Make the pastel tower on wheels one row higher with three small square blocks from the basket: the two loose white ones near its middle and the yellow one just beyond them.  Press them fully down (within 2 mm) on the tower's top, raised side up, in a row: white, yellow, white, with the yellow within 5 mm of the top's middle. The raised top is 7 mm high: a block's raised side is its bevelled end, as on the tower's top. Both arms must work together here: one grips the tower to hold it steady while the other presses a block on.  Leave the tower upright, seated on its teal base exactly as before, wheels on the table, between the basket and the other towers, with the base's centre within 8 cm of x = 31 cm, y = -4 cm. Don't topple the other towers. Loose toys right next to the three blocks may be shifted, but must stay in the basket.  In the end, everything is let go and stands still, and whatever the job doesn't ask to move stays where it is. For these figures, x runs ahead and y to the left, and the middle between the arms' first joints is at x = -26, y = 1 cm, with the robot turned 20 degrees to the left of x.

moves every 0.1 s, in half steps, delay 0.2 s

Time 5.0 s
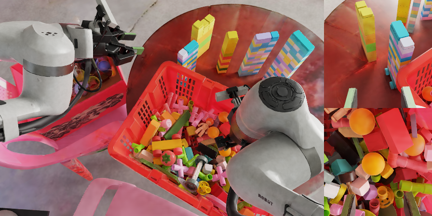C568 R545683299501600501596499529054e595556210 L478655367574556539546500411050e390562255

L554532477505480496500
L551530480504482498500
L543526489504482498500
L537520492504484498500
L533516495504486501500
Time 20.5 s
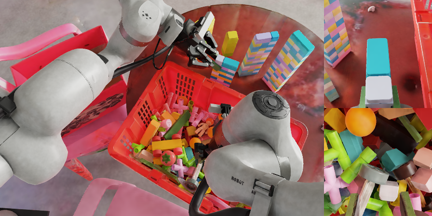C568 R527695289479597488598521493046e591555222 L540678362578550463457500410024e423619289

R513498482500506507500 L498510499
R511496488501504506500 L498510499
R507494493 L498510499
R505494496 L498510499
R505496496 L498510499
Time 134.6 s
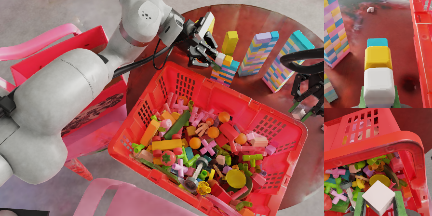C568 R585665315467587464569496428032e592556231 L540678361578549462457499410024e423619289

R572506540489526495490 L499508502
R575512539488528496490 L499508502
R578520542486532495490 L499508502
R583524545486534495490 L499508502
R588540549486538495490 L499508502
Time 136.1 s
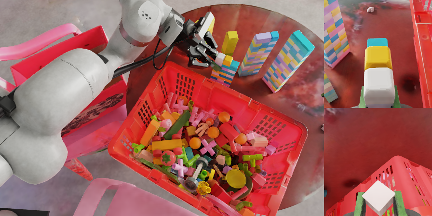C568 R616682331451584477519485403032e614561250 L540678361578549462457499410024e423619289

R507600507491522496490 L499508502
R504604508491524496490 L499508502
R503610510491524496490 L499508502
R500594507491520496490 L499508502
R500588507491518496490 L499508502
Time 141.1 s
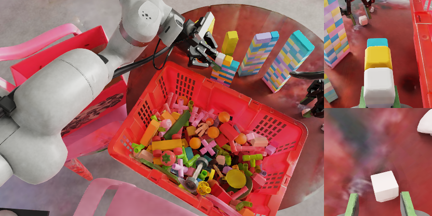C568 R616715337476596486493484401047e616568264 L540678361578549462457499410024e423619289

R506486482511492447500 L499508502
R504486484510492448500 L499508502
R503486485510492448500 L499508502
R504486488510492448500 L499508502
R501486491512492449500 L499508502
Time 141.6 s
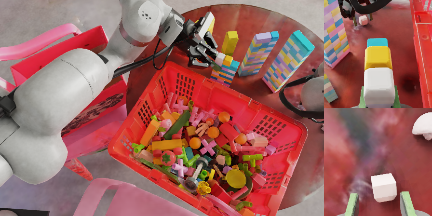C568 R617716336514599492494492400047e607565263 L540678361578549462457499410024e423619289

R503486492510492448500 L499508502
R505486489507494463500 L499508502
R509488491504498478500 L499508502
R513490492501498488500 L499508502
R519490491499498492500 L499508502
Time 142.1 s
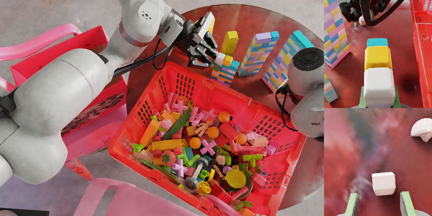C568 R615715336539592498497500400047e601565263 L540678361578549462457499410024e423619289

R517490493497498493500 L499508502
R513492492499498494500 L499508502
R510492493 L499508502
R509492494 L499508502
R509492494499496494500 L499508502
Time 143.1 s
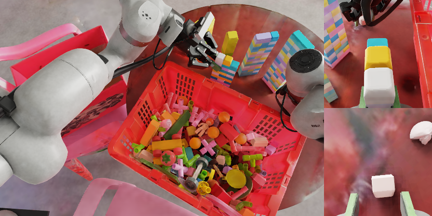C568 R616715336541591499497500400047e600565263 L540678361578549462457499410024e423619289

R505492494 L499508502
R502492494 L499508502
R501492496 L499508502
R501492496 L499508502
R501494496 L499508502
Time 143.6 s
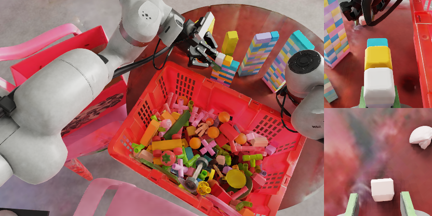C568 R617714336542591499498500400047e600565263 L540678361578549462457499410024e423619289

R501494496 L499508502
R499496494 L499508502
R499496494 L499508502
R499496494 L499508502
R499496494 L499508502
R499496494 L499508502
R502502494500496497500 L499508502
R502510494500492497500 L499508502
R504512495500492497500 L499508502
R505516496500494497500 L499508502
R506520499 L499508502
R503520502 L499508502
R502524504 L499508502
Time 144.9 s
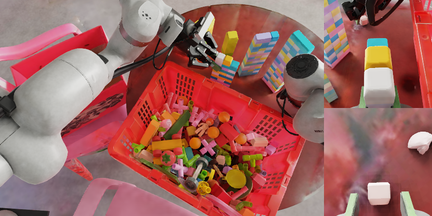C568 R618715335545589500502500400047e600565263 L540678361578549462457499410024e423619289

R502528504 L499508502
R501526506 L499508502
R498524506 L499508502
R496520509 L499508502
R495518511 L499508502
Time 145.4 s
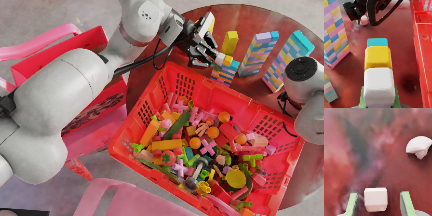C568 R619716334546589500502499400047e600565263 L540678361578549462457499410024e423619289

R495518511 L499508502
R495518511 L499508502
R495518511 L499508502
R496516509 L499508502
R499512509 L499508502
R500508507 L499508502
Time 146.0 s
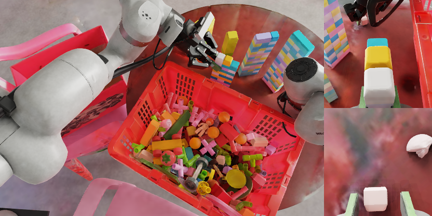C568 R619717334545589500502499400047e600566264 L540678361578549462457499410024e423619289

R500504507 L499508502
R500502507 L499508502
R499500504 L499508502
R499500504 L499508502
R499500504 L499508502
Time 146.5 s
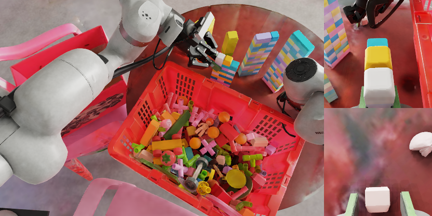C568 R619718334545589500502499400047e600567266 L540678361578549462457499410024e423619289

R499500504 L499508502
R499500504 L499508502
R499500504 L499508502
L499508502
L499508502
L499508502
L499508502
L499508502
R500500500500498500460 L499508502
R500500500500498500460 L499508502
R500500500500498500460 L499508502
R501500498500500500468 L499508502
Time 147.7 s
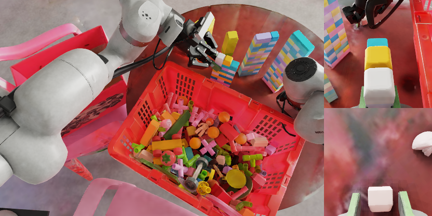C568 R619718335545589501502500400038e600567266 L540678361578549462457499410024e423619289

R501500498500500500478 L499508502
R500500497500500500478 L499508502
R500500497500500500478 L499508502
L499508502
L499508502
L499508502
L499508502
R495474494499504509490 L499508502
R490448490497508518490 L499508502
R483406483495512531490 L499508502
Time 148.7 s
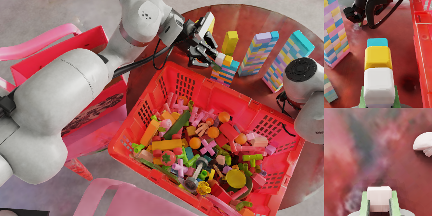C568 R619718335545589501503500400023e600566265 L540678361578549462457499410024e423619289

R479370475495514541490 L499508502
R478344465496516546490 L499508502
R479332453495516545490 L499508502
R474332447493516547490 L499508502
R467340447494516550490 L499508502
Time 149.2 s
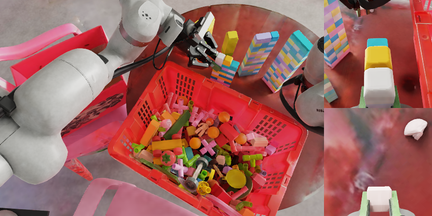C568 R615700336522597495491497400023e601560251 L540678361578549462457499410024e423619289

R457356454497514552490 L499508502
R451368465500514552490 L499508502
R444386479504512552490 L499508502
R438398490506512553490 L499508502
R430414499508512555490 L499508502
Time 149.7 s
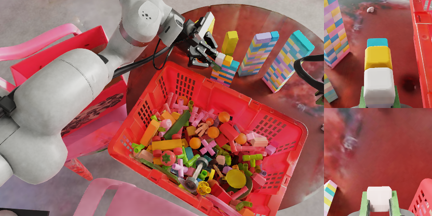C568 R609677331495600494481493402023e601555231 L540678361578549462457499410024e423619289

R424424507510510554490 L499508502
R416436514513510554490 L499508502
R410442519516510553490 L499508502
R405452523519508553490 L499508502
R404458524521508552490 L499508502
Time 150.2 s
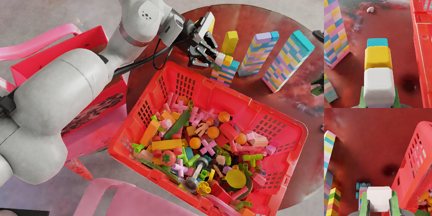C568 R598664334464593503473493404023e602555224 L540678361578549462457499410024e423619289

R403466526524510552490 L499508502
R405474530525512550490 L499508502
R408478532527512549490 L499508502
R408482535527512549490 L499508502
R410484539528512547490 L499508502
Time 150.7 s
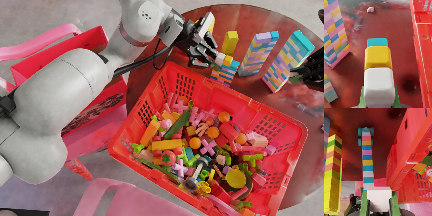C568 R581659340438576518467495406023e603555224 L540678361578549462457499410024e423619289

R411488545526514546490 L499508502
R413498546524512539490 L499508502
R420506546519510531490 L499508502
R438508539515508520490 L499508502
R450512535511504513490 L499508502
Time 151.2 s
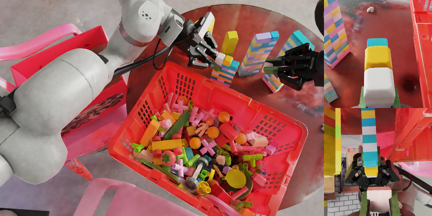C568 R564657347421552533460498408023e603555228 L540678361578549462457499410024e423619289

R457510536509504509490 L499508502
R462508536508502506490 L499508502
R469506532506502505490 L499508502
R473506530506502502490 L499508502
R476504527506502502490 L499508502
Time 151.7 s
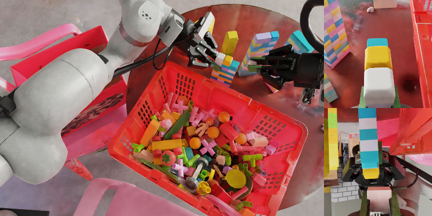C568 R556660351418545536458498409023e601556236 L540678361578549462457499410024e423619289

R477502525506502502490 L499508502
R477502525 L499508502
R477502525 L499508502
R477502525 L499508502
R479500522 L499508502
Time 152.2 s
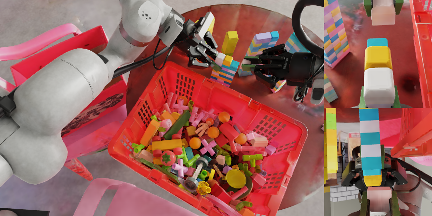C568 R553663353418545536459498409023e600557240 L540678361578549462457499410024e423619289

R483496520 L499508502
R488494516 L499508502
R491492516504504501490 L499508502
R492490514504504501490 L499508502
R492490514504504501490 L499508502
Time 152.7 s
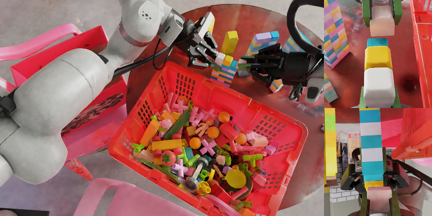C568 R551664355418545536459498409023e599557242 L540678361578549462457499410024e423619289

R491488513505502504490 L499508502
R491488513505502504490 L499508502
R491488513505502504490 L499508502
R491488513505502504490 L499508502
R491488513505502504490 L499508502
R491488513505502504490 L499508502
R493492510 L499508502
R495496506 L499508502
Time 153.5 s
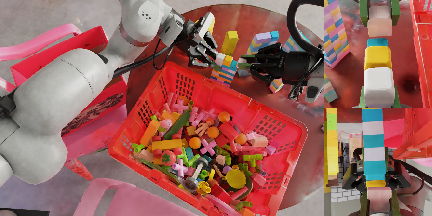C568 R551664355418544537458499409023e599557242 L540678361578549462457499410024e423619289

L499508502
L499508502
L499508502
L499508502
R499504502 L499508502
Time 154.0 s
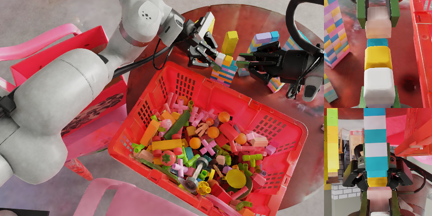C568 R550663356418543538458500409023e599557242 L540678361578549462457499410024e423619289

R495508504 L499508502
R493512503 L499508502
R494514505 L499508502
R494512505 L499508502
R494510505 L499508502
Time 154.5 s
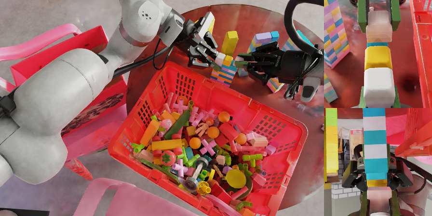C568 R549664357418543538458500409023e599557243 L540678361578549462457499410024e423619289

R496506505 L499508502
R498502503 L499508502
L499508502
L499508502
L499508502
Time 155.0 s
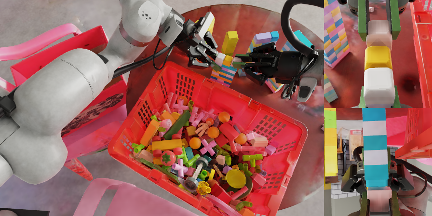C568 R548665357418543538458500409023e598558245 L540678361578549462457499410024e423619289

L499508502
L499508502
L499508502
R500504500 L499508502
R500506500 L499508502
R500510500 L499508502
R500514500 L499508502
R500512500 L499508502
R501510498 L499508502
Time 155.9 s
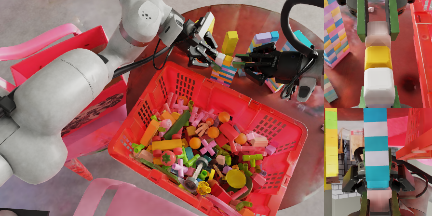C568 R548666357418543538458500409023e598558245 L540678361578549462457499410024e423619289

R501508498 L499508502
R501508498 L499508502
R501508498 L499508502
R501508498 L499508502
R501508498 L499508502
R501508498 L499508502
R502506497 L499508502
R504516495497500498490 L499508502
R505526494496500495490 L499508502
R506536492495500494490 L499508502
R507548490494500491490 L499508502
R509558487493500490490 L499508502
R511570485491500489490 L499508502
R513578482491500486490 L499508502
R514580481491500486490 L499508502
R514576481491500486490 L499508502
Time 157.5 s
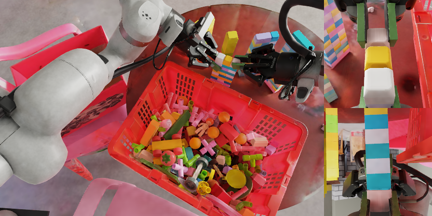C568 R548668358419544538458500409023e598558246 L540678361578549462457499410024e423619289

R514576481491500486490 L499508502
R511558485493500490490 L499508502
R507538490495500494490 L499508502
R505520494497502498490 L499508502
R501502498500502500490 L499508502
R501502498 L499508502
R502504497 L499508502
R502504497 L499508502
R502504497 L499508502
R502504497 L499508502
R502504497 L499508502
R502504497 L499508502
R502504497 L499508502
R502504497498500499516 L499508502
R502504497498500499516 L499508502
R502504497498500499516 L499508502
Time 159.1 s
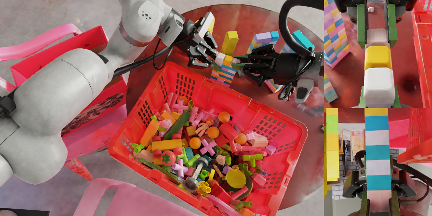C568 R548668358419543539457500410023e598558247 L540678361578549462457499410024e423619289

R500500497500500500508 L499508502
R500494497 L499508502
R500490500 L499508502
R500490500 L499508502
R500490500 L499508502
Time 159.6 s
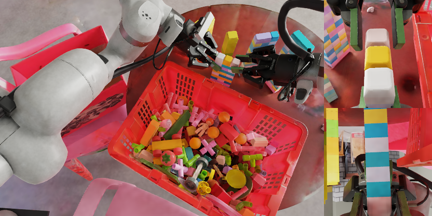C568 R548669358419544538457500410039e597559247 L540678361578549462457499410024e423619289

R500490500 L499508502
R500490500 L499508502
R500490500 L499508502
R505482496 L499508502
R513476492 L499508502
R520470490 L499508502
R523468485 L499508502
R529464477 L499508502
R533460467 L499508502
R542448459 L499508502
R547438452 L499508502
